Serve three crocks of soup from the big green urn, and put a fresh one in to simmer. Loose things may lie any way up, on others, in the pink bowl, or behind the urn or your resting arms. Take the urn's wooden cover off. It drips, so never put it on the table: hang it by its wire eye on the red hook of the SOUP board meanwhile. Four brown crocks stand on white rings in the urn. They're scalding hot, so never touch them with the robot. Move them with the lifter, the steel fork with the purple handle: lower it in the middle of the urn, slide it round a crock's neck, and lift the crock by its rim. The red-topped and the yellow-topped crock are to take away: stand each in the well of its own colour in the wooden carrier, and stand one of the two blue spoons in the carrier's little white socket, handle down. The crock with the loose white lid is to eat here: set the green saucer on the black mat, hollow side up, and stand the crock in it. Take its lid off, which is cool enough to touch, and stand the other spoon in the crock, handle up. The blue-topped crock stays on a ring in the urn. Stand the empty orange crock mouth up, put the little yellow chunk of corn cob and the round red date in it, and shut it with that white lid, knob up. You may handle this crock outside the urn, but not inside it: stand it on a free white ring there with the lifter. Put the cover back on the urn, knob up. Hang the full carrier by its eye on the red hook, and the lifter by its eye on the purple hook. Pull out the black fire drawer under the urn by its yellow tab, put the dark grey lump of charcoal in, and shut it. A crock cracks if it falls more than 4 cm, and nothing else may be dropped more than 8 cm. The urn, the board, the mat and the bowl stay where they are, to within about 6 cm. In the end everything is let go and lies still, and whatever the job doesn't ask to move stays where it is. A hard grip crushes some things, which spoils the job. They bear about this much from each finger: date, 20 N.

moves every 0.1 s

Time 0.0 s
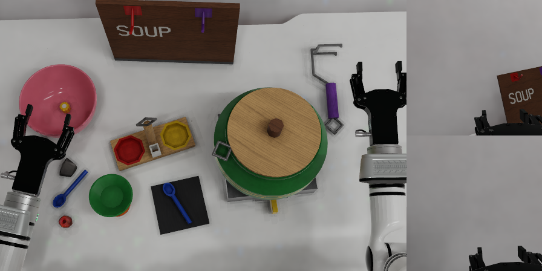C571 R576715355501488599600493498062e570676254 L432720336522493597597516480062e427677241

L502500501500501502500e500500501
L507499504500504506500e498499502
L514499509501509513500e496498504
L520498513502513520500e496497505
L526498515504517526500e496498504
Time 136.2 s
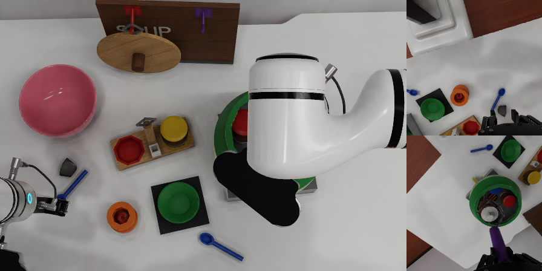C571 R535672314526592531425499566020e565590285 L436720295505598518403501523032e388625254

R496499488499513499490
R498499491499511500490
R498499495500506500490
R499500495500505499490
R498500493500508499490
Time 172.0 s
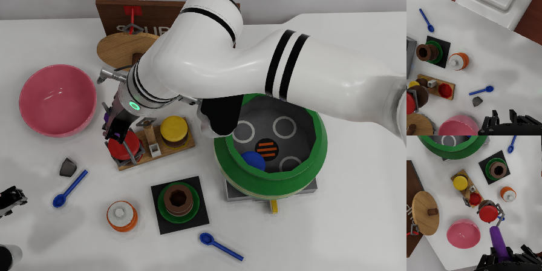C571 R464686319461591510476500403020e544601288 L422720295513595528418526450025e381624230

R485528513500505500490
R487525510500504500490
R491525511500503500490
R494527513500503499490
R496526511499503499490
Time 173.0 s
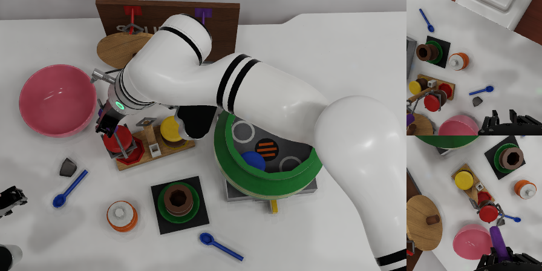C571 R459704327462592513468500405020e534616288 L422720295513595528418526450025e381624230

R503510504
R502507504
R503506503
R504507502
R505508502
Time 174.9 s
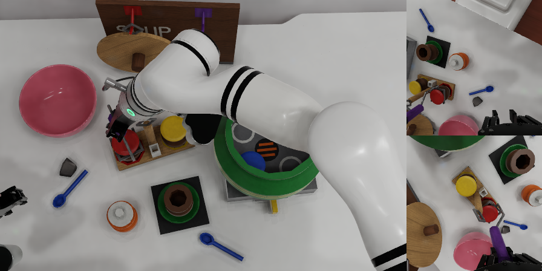C571 R461714328462592514468501405020e534622288 L422720295513595528418526450025e381624230

R501507500
R500507500
R500507500
R500505499
R500502499
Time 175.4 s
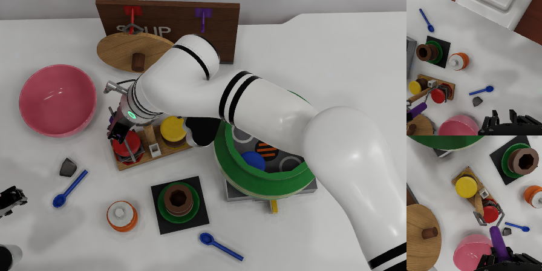C571 R461717328462592514467501405020e534624287 L422720295513595528418526450025e381624230

R503500494
R505500489
R507499489e517497506
R507499490e516499505
R508500489
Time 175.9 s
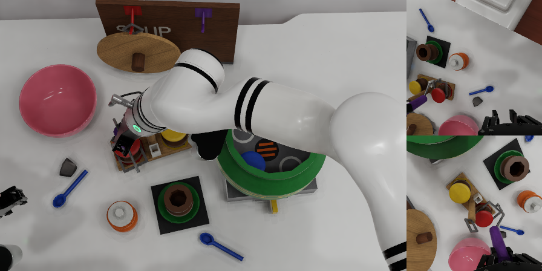C571 R463717322462592513467500405020e540622290 L422720295513595528418526450025e381624230

R507499489
R507499490
R507499490
R505497493
R503495497e508503502
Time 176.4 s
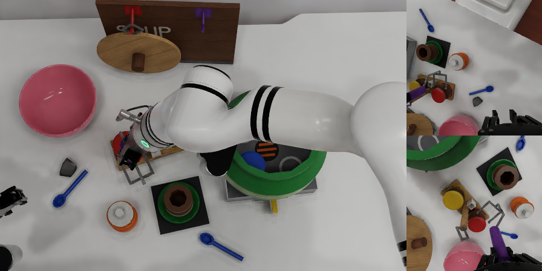C571 R466716318462591513468500405020e544618291 L422720295513595528418526450025e381624230

R502489499e507501501
R504487499
R503476500
R501468500
R500479501
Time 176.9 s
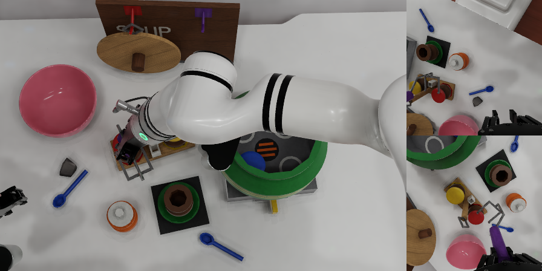C571 R466706317462591514468500405020e547614291 L422720295513595528418526450025e381624230

R501493501
hold
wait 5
R501500492499496500490
R502501484499491500490
R505502475500487500490
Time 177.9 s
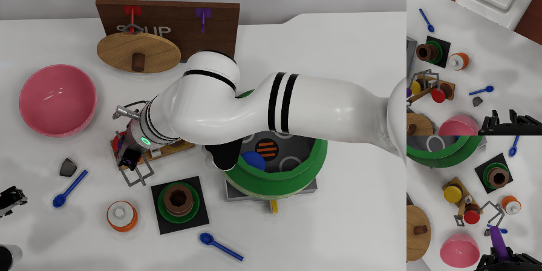C571 R467705312461592510477500403020e549614291 L422720295513595528418526450025e381624230

R506502470500483500490
R506502469500482500490
R506503469499482500490
R506506467499481500490
R506508470499483500490
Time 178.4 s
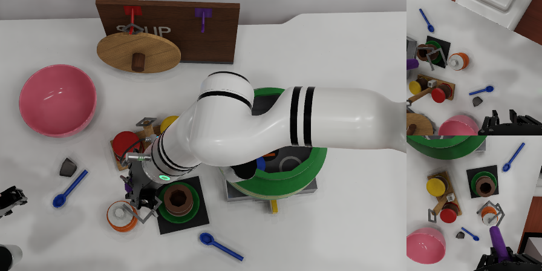C571 R471707296461592496512501401020e554615292 L422720295513595528418526450025e381624230

R504506481499490500490
R501509486499493501490
R501512485500491501490
R501512486500492500490
R499511493499496500490
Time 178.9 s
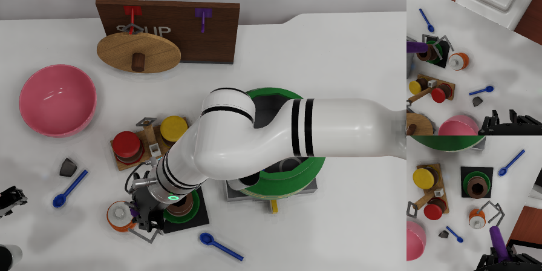C571 R472711289461592490527501404020e554619292 L422720295513595528418526450025e381624230

R498511497
R499511498500499500490
R499509499
R499507500
R498507500
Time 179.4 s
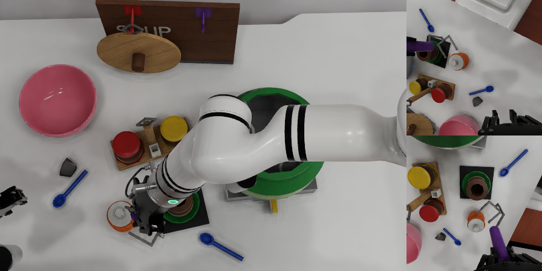C571 R471716288462592489528500404020e553622292 L422720295513595528418526450025e381624230

R498508500
R499507500
R499504500
hold
hold
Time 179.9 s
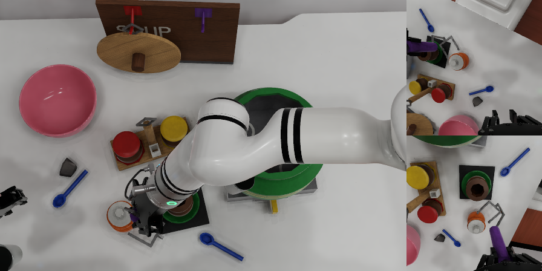C571 R471718288462592489528500404020e552623292 L422720295513595528418526450025e381624230

hold
R496500503
R492500505
R490500504
R490500503
R491500503
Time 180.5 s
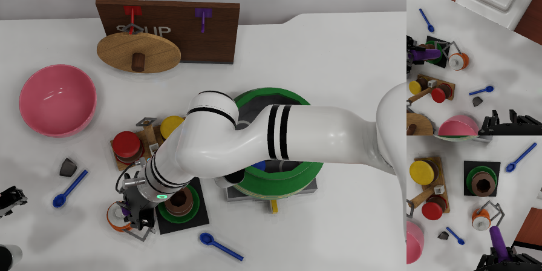C571 R467718291461592489528501404020e549625291 L422720295513595528418526450025e381624230

R490499503
R490499503
R490500504
R491500503
R490500503
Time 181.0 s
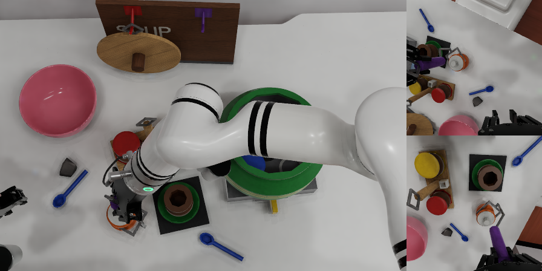C571 R462718293461592489528501404020e544626290 L422720295513595528418526450025e381624230

R490500503
R490500503
R494498501
R498496499
R500494499
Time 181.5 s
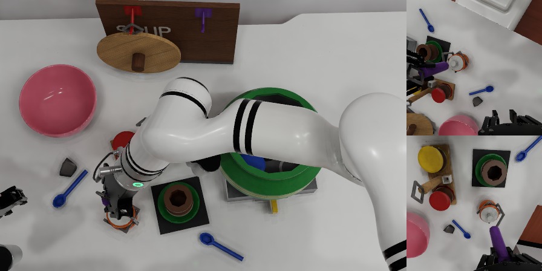C571 R460717294462592489528500404020e541626290 L422720295513595528418526450025e381624230

R500492499
R500490499
R500489499
R500483500
R500479500
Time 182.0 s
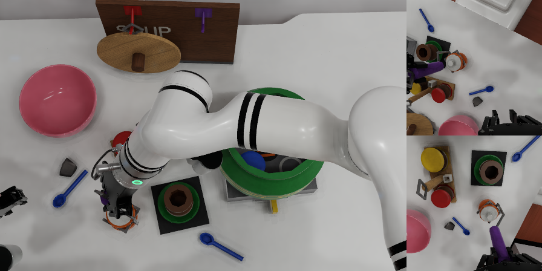C571 R460711294462592489528500404020e542623290 L422720295513595528418526450025e381624230

R499486501
R499495500
hold
hold
R503489501
R506479503
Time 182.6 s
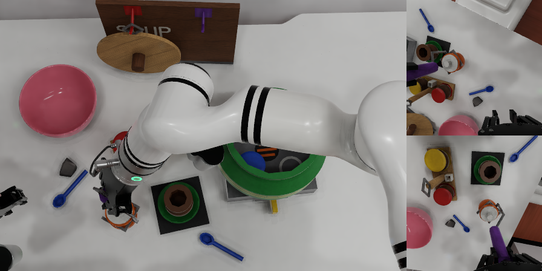C571 R461707294462592489528500404020e543619291 L422720295513595528418526450025e381624230

R511468508500502500490
R515463509500503500490
R520461512500503500490
R523462514500503500490
R527466516501503500490
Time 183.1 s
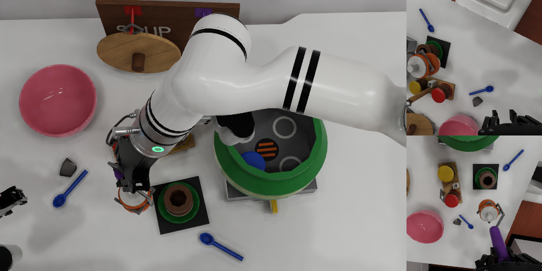C571 R470688299461592490524500403020e552609291 L422720295513595528418526450025e381624230

R529468516501503501490
R533472518500503500490
R535475519500503500490
R534481518500504500490
R532485517500504500490
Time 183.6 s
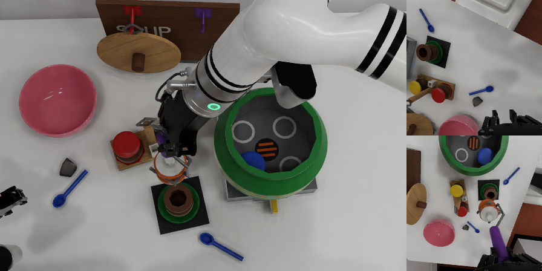C571 R486676308461592493520500402020e565603290 L422720295513595528418526450025e381624230

R524489513
R524491513
R529492514499502501490
R526494514499504500490
R526496514500503500490
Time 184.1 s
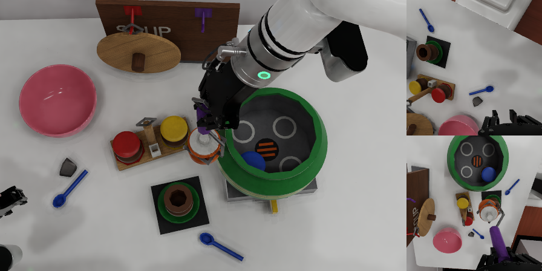C571 R499672315460592494517500401020e573602288 L422720295513595528418526450025e381624230

R529497514500502500490
R528498514500503500490
R526500513500503500490
R527502514
R526503513499503500490
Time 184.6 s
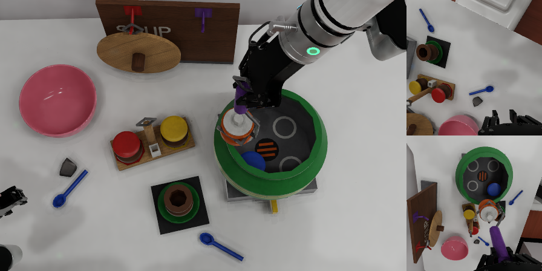C571 R512672323460592495514501401020e578603287 L422720295513595528418526450025e381624230

R521504510
R518505508
R515505507
R512504505500502500490
R509503504
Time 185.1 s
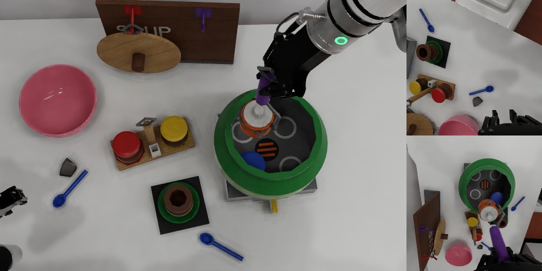C571 R520674327460592496511500401020e581604287 L422720295513595528418526450025e381624230

R507502504
R507502503
R507503502
R507504503
R507504503
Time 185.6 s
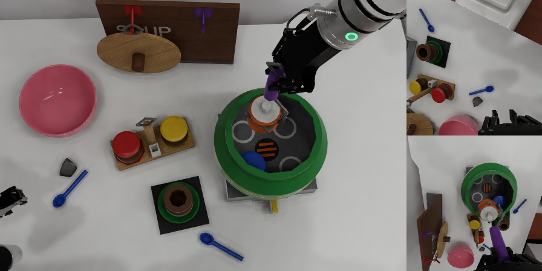C571 R523675329460592496511501401020e582605286 L422720295513595528418526450025e381624230

R505503501
R502502500
hold
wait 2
R501516500
R501530500500501500490
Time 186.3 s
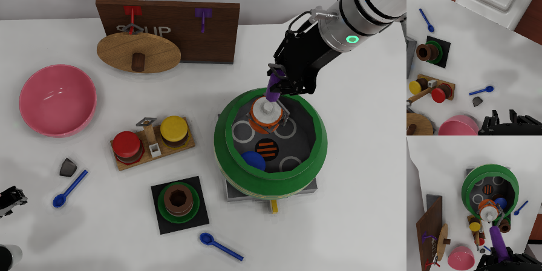C571 R524679329460592496511501401020e582607287 L422720295513595528418526450025e381624230

R501526499
R500525499
R499531500
R500525499
R496524502
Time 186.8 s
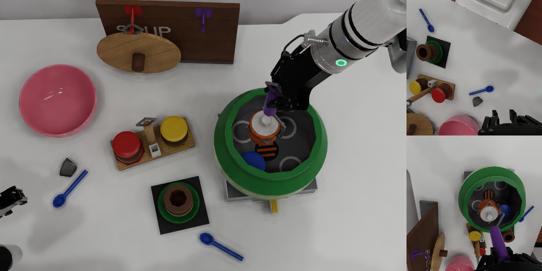C571 R524693329460592496510501401020e583614287 L422720295513595528418526450025e381624230

R492529506
R490525507
R487513509
R485508511
R484508510
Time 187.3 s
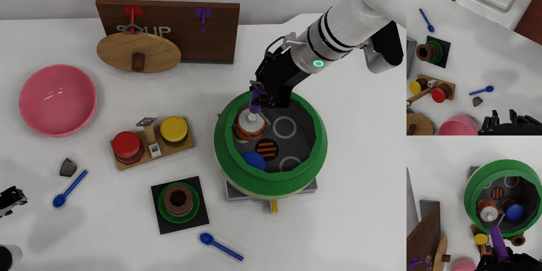C571 R519702334460592497509501400020e576620290 L422720295513595528418526450025e381624230

R490509504
R495509500
R499508500
R500507500
R500506500
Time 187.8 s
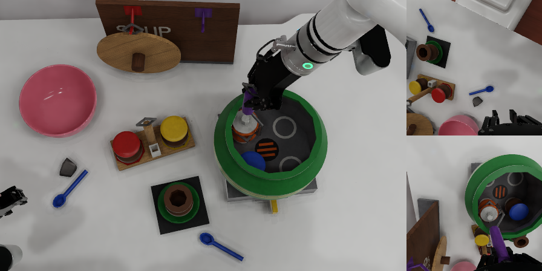C571 R517706335460592496510500401020e573622291 L422720295513595528418526450025e381624230

R500507501
R500505501
R500502500
R504500497
R508500494
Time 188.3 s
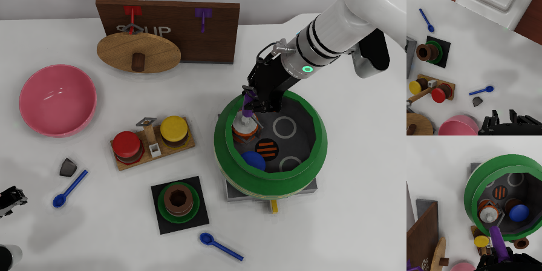C571 R517707334460592496510500401020e574623290 L422720295513595528418526450025e381624230

R511500493
R511500494
R510500494
R510500494
R510500494
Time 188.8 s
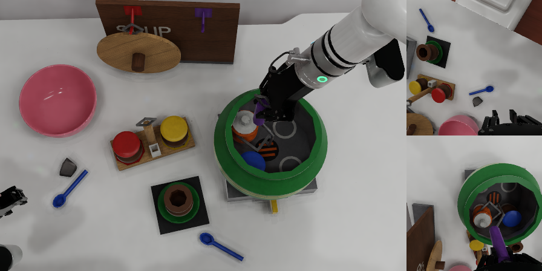C571 R522707330460592496510500401020e581622288 L422720295513595528418526450025e381624230

R511500494
R510500493
R510500493
R506496497
R503493500
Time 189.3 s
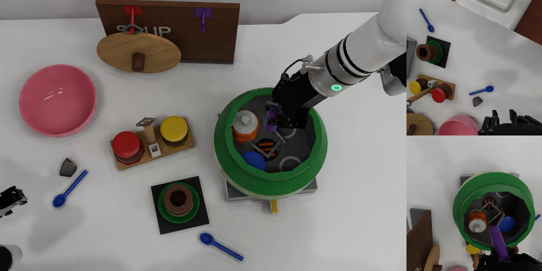C571 R526707327460592496510500400020e586621286 L422720295513595528418526450025e381624230

R500475501
R499459501
R498451502
R499452501
R500471501
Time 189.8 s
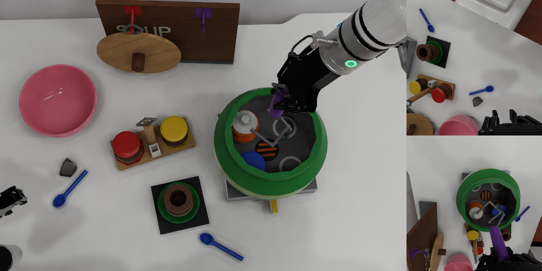C571 R526688327460592496510500400020e587612285 L422720295513595528418526450025e381624230

R500490501
hold
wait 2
R491499498502500504490 L509493503500496498508
R482498495504500507490 L518486506499492495508
R477498494505500510490 L526480510499490493505
